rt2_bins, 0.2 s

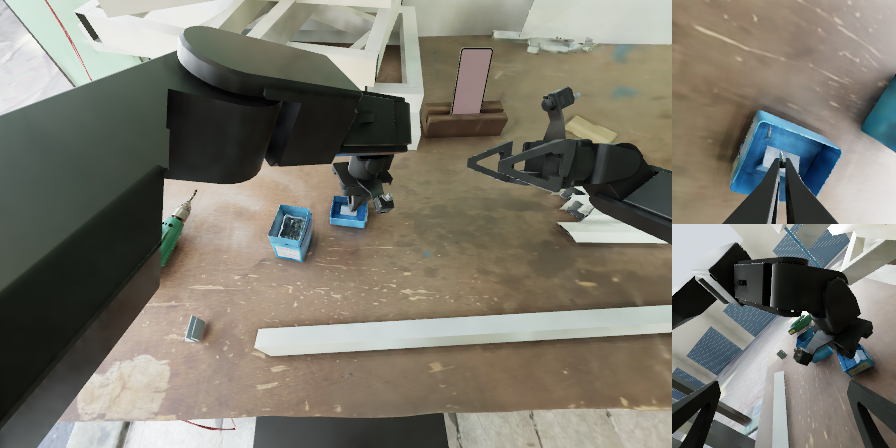R 523 -203 210, 1 100 -1, 70 -1 -71, 99. L 566 -4 38, -22 18 -96, -29 93 24, 4. Base. Camera 217 25 560, 51 1 -86, 0 -100 -2

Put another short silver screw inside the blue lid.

0 128 128 128 128 128 128 1 125 128 124 128 130 129 255 128 128 128
